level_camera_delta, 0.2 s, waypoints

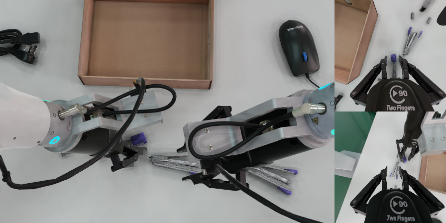R 23 726 102, -58 81 -11, -18 0 98, 40. L -62 826 162, 36 93 11, 30 0 -95, 42. Camera 847, -1 97 25, 100 1 0

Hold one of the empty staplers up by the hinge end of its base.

R500500500500500500499 L503505499500500500495
